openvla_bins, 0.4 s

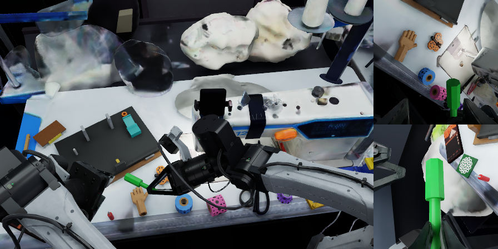R -71 138 661, -89 39 22, 27 8 96, 9. L -172 129 629, 29 5 96, 43 -90 -9, 47. Camera 820, 0 -58 -81

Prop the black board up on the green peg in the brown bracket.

119 133 131 134 119 125 0 125 128 129 125 130 125 122
